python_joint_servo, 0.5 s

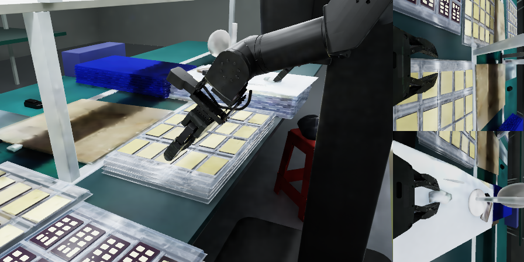R joints 59 -24 -37 -93 -27 4 34, 110 -571 123, 65 2 -76, 3 -100 0, 38. L joints 58 18 4 -133 20 35 10, 184 264 101, 58 -2 -82, -4 -100 0, 54. Camera -225 979 516, 40 -83 -39, -90 -43 0
right.servo_j([1.031, -0.421, -0.647, -1.625, -0.476, 0.075, 0.593])
right.gripper.move(0.038)
left.servo_j([1.008, 0.312, 0.062, -2.329, 0.353, 0.606, 0.179])
left.gripper.move(0.054)

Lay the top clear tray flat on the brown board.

right.servo_j([1.026, -0.423, -0.643, -1.625, -0.474, 0.080, 0.587])
right.gripper.move(0.062)
left.gripper.move(0.055)
